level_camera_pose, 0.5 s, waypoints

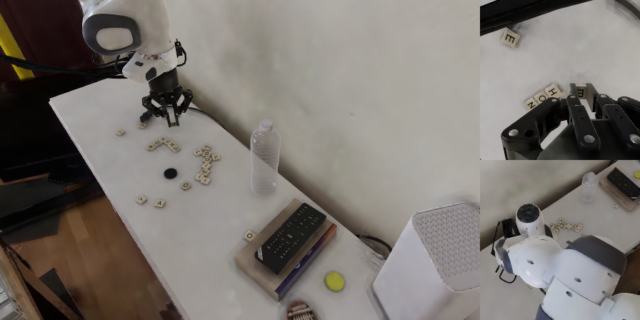R -199 527 690, 0 100 0, 97 0 24, 18. Camera 575, -2 70 71, 100 3 0
R450632423500600500597500524018

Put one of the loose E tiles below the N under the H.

R446631417500600499576501564000
